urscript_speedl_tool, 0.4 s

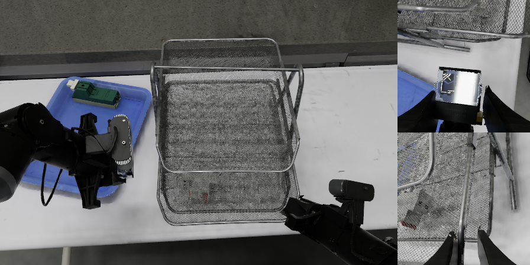R 179 621 275, -44 54 72, 85 52 13, 18. L -149 561 318, 34 91 25, 14 21 -97, 37. Camera 735, 0 82 58, 100 0 0

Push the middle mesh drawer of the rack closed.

speedl(in_tool([-0.001, 0.000, -0.001, 0.00, 0.00, 0.00]), a=5) # right
rq_move(222) # right
speedl(in_tool([0.051, 0.045, -0.005, -0.05, 0.00, -0.16]), a=5) # left
rq_move(170) # left
